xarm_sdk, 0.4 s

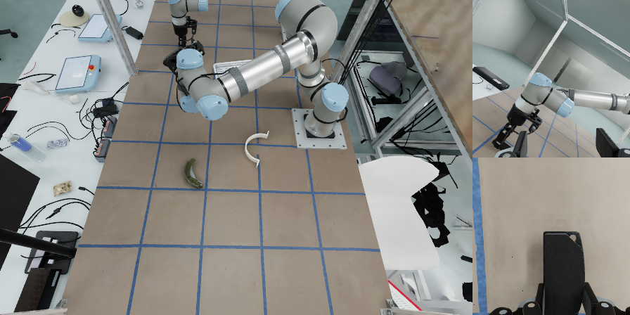R 737 -148 45, 0 0 -100, -1 100 0, 40. L 632 273 385, 18 -98 -3, -81 -16 56, 70. Camera 453 1113 1007, -3 -49 -87, -100 -1 4
right.set_servo_cartesian([737.5, -148.1, 44.8, -179.9, -0.1, -179.5])
right.set_gripper_position(383)
left.set_servo_cartesian([631.7, 273.4, 385.1, 93.0, -55.6, 7.8])
left.set_gripper_position(670)

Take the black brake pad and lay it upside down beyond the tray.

right.set_servo_cartesian([737.4, -148.3, 44.8, -179.9, -0.1, -179.5])
right.set_gripper_position(2)
left.set_servo_cartesian([698.5, 337.0, 317.7, 95.0, -31.4, 39.0])
left.set_gripper_position(668)
